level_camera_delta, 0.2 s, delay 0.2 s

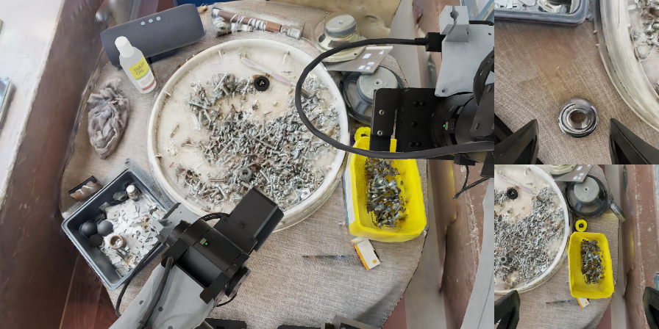R 188 401 200, 4 88 47, 100 -1 -7, 98. L -83 639 77, -17 97 16, 65 -1 76, 58. Camera 718, -4 93 35, 100 4 0

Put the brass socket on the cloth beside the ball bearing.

R500500500 L434465520495506492491
